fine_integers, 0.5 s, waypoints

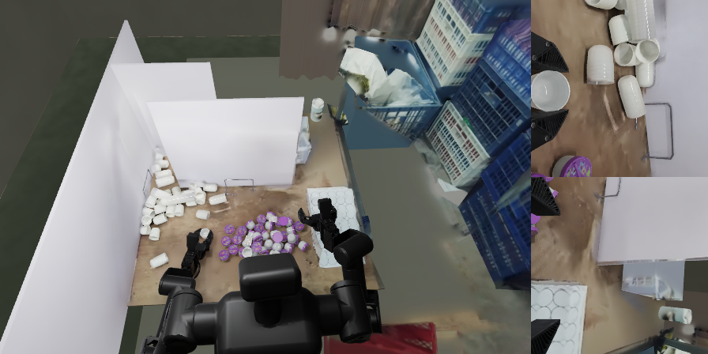R 478 -229 223, 81 11 -57, 13 -99 0, 108. L 455 272 39, 85 -17 -49, -21 -98 -2, 45. Camera -109 13 1417, 53 -3 -85, -5 -100 0
47765,-22946,22336,-27228,-1838,-14254,10800,45519,27173,3936,26251,-2918,15291,4498

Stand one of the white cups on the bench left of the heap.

47765,-22946,22336,-27228,-1838,-14255,10800,45528,26963,2988,26188,-2921,15412,6026
